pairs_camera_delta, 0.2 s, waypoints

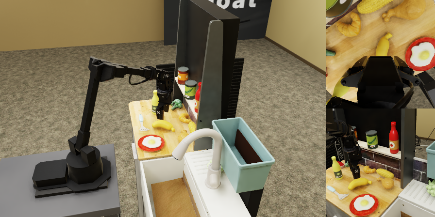R -1 17 1100, 0 85 53, -33 50 -80, 56. Camera 661, -1 -85 -53

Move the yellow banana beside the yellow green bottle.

position x=+0 y=+2 z=+0 rotation rx=-0.2 ry=-0.3 rz=-0.3 grip=+1
